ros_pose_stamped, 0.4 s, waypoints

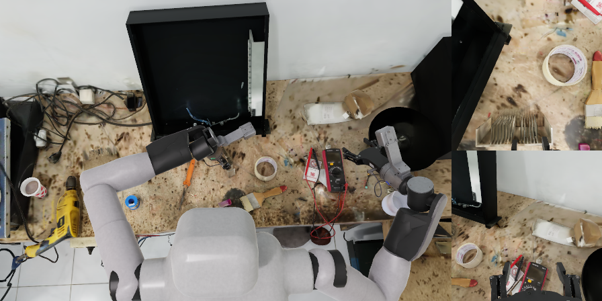R 363 -433 283, 75 29 -59, 35 -94 -1, 70. L 407 -15 99, 11 -23 -97, -91 -41 -1, 38. Camera -15 -11 1312, 36 -1 -93, -6 -100 -2
right_pose: {position: {x: 0.3629, y: -0.4330, z: 0.2829}, orientation: {x: -0.878, y: -0.156, z: -0.443, w: 0.087}}
right_gripper: {position: 0.0704}
left_pose: {position: {x: 0.4074, y: -0.0152, z: 0.0989}, orientation: {x: 0.832, y: -0.540, z: 0.108, w: 0.066}}
left_gripper: {position: 0.0381}

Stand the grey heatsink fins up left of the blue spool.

left_pose: {position: {x: 0.4106, y: -0.0249, z: 0.0971}, orientation: {x: 0.828, y: -0.539, z: 0.130, w: 0.081}}
left_gripper: {position: 0.0391}
